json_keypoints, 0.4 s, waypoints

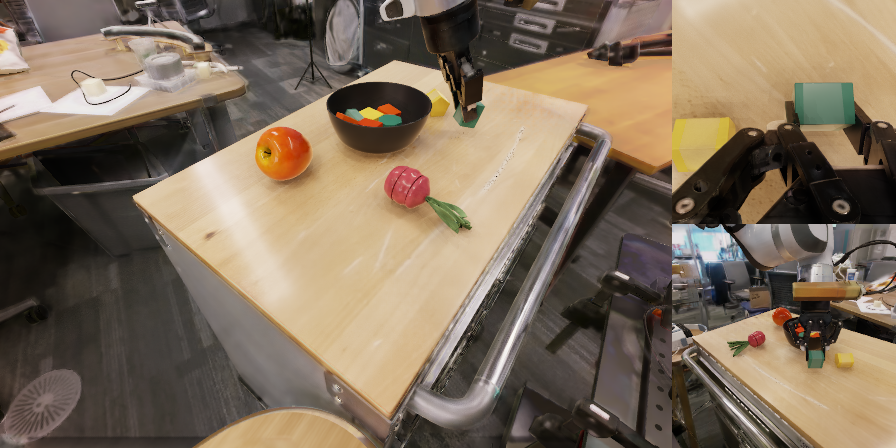R 521 -155 45, -28 -26 -92, -68 73 0, 37. Camera 352 387 299, 46 -54 -70, -78 -63 -3
{"arm": {"points": [554.2, -123.5, 155.7, 540.3, -176.1, 45.0, 501.1, -134.1, 44.9]}}

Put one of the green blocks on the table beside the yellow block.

{"arm": {"points": [561.7, -124.6, 138.7, 537.6, -165.7, 27.8, 519.8, -146.7, 27.7]}}
